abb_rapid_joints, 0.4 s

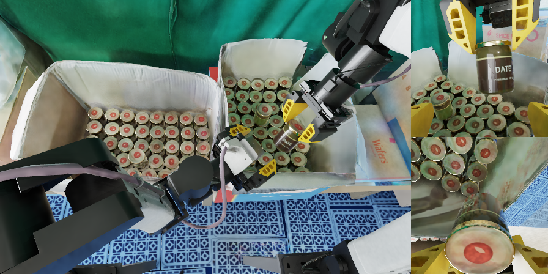R joints 0 104 88 -88 -21 70, 282 -215 476, -22 36 -90, -94 -31 11, 48. L joints -59 117 36 78 0 3, 251 -132 444, 53 -85 -4, -85 -52 -6, 80. Camera 53 5 888, 46 -5 -89, -5 -100 3
T_ROB_R: MoveAbsJ [-0.4,103.6,87.9,-87.9,-21.0,70.5], vmax, fine, tool0;
T_ROB_R: g_MoveTo 48.2;
T_ROB_L: MoveAbsJ [-58.6,117.0,36.3,77.8,-0.4,3.0], vmax, fine, tool0;
T_ROB_L: g_MoveTo 80.0;

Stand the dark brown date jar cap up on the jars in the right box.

T_ROB_R: MoveAbsJ [1.8,104.0,86.4,-81.9,-15.4,55.8], vmax, fine, tool0;
T_ROB_R: g_MoveTo 42.0;
T_ROB_L: MoveAbsJ [-59.8,88.8,24.6,58.4,-5.7,0.8], vmax, fine, tool0;
T_ROB_L: g_MoveTo 79.5;
